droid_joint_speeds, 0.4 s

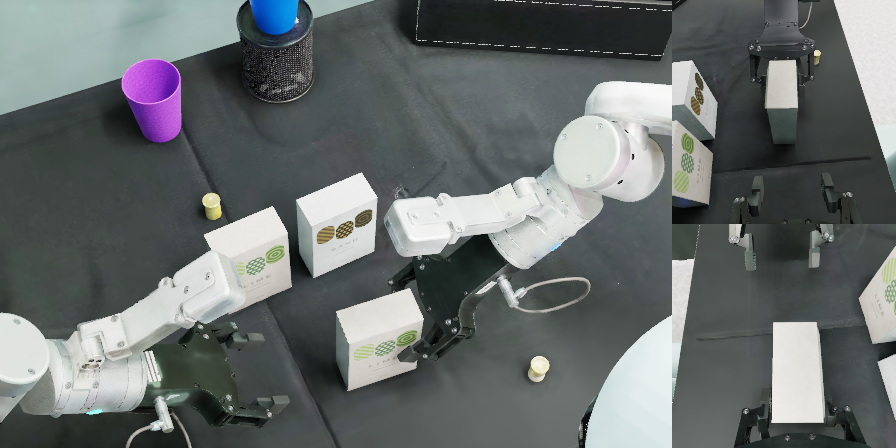R joints 64 44 -88 -91 39 21 39, 400 -13 65, 2 67 -74, 100 -2 0, 46. L joints -52 57 72 -88 -35 4 -55, 392 133 93, 2 -77 -64, -100 -2 0, 57. Camera 6 207 961, 50 -19 -85, -36 -93 0

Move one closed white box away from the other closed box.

[0.00, 0.00, 0.00, 0.01, 0.00, 0.00, 0.01, 0.49, 0.00, 0.00, 0.00, 0.00, 0.00, 0.00, 0.00, 0.18]
